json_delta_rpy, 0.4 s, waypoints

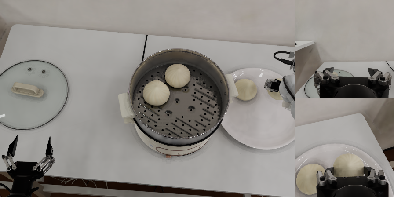R 705 -435 69, 49 -13 -86, -24 -97 1, 72. L 380 306 202, 98 13 -17, 12 -99 -6, 90. Camera 111 -53 1089, 44 6 -90, 13 -99 0

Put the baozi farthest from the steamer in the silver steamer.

{"right": {"position": {"x": -14.7, "y": 47.9, "z": 162.7}, "rotation": {"roll": 0.4, "pitch": -0.6, "yaw": 0.3}, "grip": 0.79}}
